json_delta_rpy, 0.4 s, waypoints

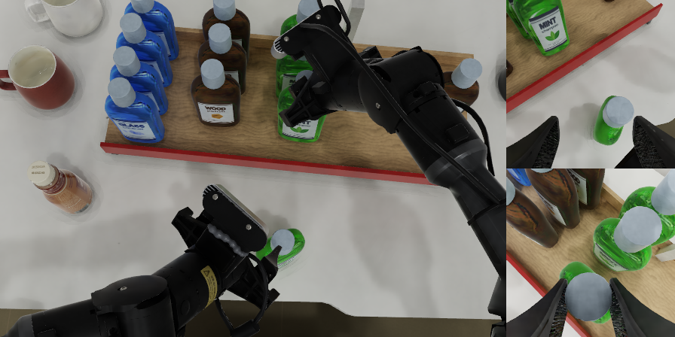R 410 -41 213, 37 35 -86, 69 -73 0, 32. L 200 13 215, 49 -41 -77, -62 -79 3, 59. Camera 101 5 864, 28 2 -96, 9 -100 0

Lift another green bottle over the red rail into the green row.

{"right": {"position": {"x": 7.1, "y": 8.1, "z": 18.6}, "rotation": {"roll": 2.5, "pitch": -2.5, "yaw": 1.6}, "grip": 0.17}, "left": {"position": {"x": -14.7, "y": -21.0, "z": -19.7}, "rotation": {"roll": 1.3, "pitch": -0.7, "yaw": -1.2}, "grip": 0.60}}
